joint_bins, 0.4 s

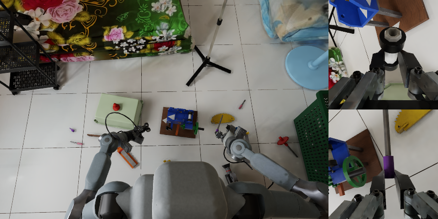R joints -72 15 -2 124 118 -3 42, 346 -266 232, 45 15 -88, -40 -85 -35, 14. L joints 79 -54 -23 -98 54 -33 30, 395 157 175, 47 -62 -63, -58 32 -75, 17. Camera 59 51 1515, 32 0 -95, 0 -100 0

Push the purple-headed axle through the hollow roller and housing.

126 160 114 142 95 125 122 0 66 128 194 134 207 125 98 4
